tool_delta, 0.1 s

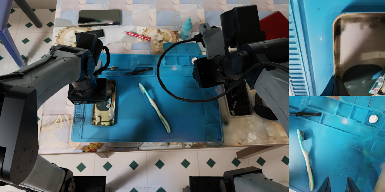R 140 558 281, -28 90 33, 93 17 32, 19. L -158 698 263, -2 100 0, 100 2 0, 2. Camera 717, 0 93 37, 100 0 0

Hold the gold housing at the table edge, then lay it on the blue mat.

R500500500500500500501 L499500502499498500498
